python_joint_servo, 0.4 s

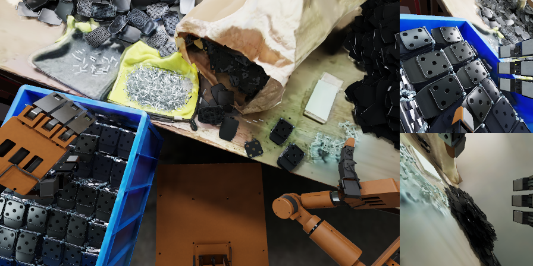R joints 99 -81 -140 -57 -113 129 150, 319 -437 103, 93 -1 -38, 2 100 1, 114, tips -129 -30 147, -227 -163 110, -205 -195 107, -177 -221 95. L joints -153 -3 28 112 -62 44 -152, 335 426 98, 7 35 -93, 98 13 12, 86, tips -132 50 136, -178 147 125, -153 175 124, -125 199 113. Camera 271 62 636, 17 -1 -98, -2 -100 1
right.servo_j([1.723, -1.420, -2.444, -0.986, -1.973, 2.255, 2.623])
right.gripper.move(0.114)
right.move_thumb(-0.129, -0.030, 0.147)
right.move_index(-0.227, -0.163, 0.110)
right.move_middle(-0.205, -0.195, 0.107)
right.move_ring(-0.177, -0.221, 0.095)
left.servo_j([-2.676, -0.056, 0.484, 1.956, -1.090, 0.773, -2.653])
left.gripper.move(0.086)
left.move_thumb(-0.132, 0.050, 0.136)
left.move_index(-0.178, 0.147, 0.125)
left.move_middle(-0.153, 0.175, 0.124)
left.move_ring(-0.125, 0.199, 0.113)

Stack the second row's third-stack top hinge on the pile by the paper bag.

right.move_index(-0.226, -0.162, 0.111)
right.move_middle(-0.204, -0.195, 0.108)
right.move_ring(-0.176, -0.221, 0.095)
left.servo_j([-2.703, 0.018, 0.490, 2.030, -1.101, 0.678, -2.639])
left.gripper.move(0.088)
left.move_thumb(-0.132, 0.049, 0.137)
left.move_index(-0.181, 0.149, 0.124)
left.move_middle(-0.157, 0.178, 0.123)
left.move_ring(-0.128, 0.201, 0.112)
